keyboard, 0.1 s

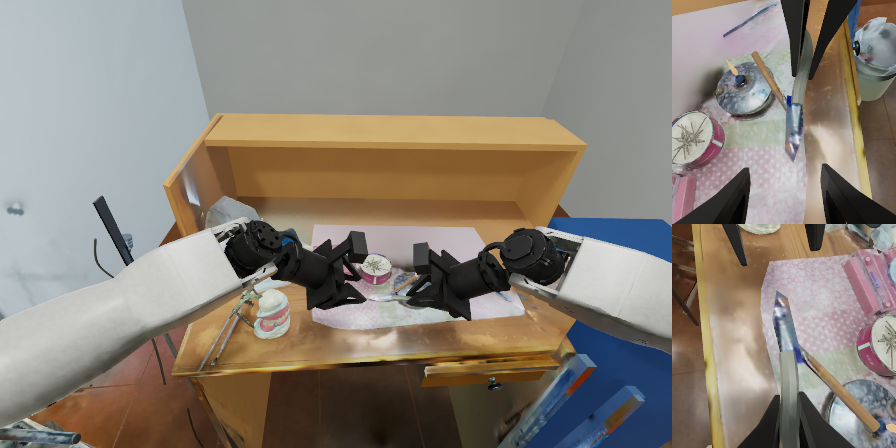R 142 474 395, -66 71 25, 16 -19 97, 11. L 39 452 399, 75 63 20, 9 20 -98, 43. Base. Camera 577, 0 61 79, 100 0 0

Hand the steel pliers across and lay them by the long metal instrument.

R> a5 r3 q1 x11 L> d3 s1
